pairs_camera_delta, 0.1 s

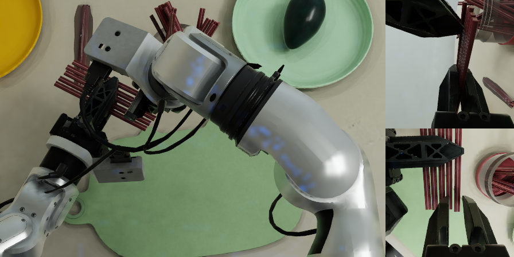R -50 -36 782, -27 17 95, 48 -83 29, 15. L -99 -52 804, 45 -83 33, 1 37 93, 3. Camera 833, -2 -36 -93

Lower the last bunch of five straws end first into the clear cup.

R: position x=+1 y=-1 z=-4 rotation rx=-0.1 ry=+0.1 rz=+0.1 grip=+6 | L: grip=-3
